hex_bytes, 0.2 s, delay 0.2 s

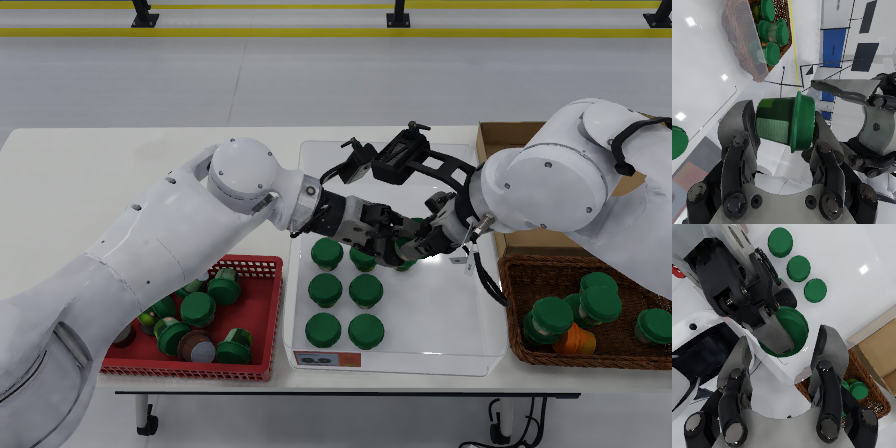R 105 517 346, -38 88 29, 63 1 77, 68. L 98 545 352, 92 37 -11, 35 -92 -18, 55. Camera 773, -1 82 57, 100 2 0

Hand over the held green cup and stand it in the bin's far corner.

7FE7FD851800800800725800800800800800800A04
